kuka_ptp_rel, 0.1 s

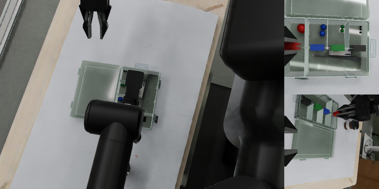R joints -36 -26 38 -44 -1 -24 81, 435 -145 139, -18 77 -62, 97 23 0, 31. L joints -54 35 -96 -113 51 69 5, 257 63 74, 3 -17 -98, -99 -13 -1, 14. Camera 176 216 1103, 7 -22 -97, -96 -29 0

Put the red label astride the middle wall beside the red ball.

R: GRIP(31.8)
L: PTP_REL {A1 0.04, A2 -0.09, A3 -0.16, A4 0.28, A5 -0.21, A6 -0.24, A7 -0.13}
L: GRIP(7.5)
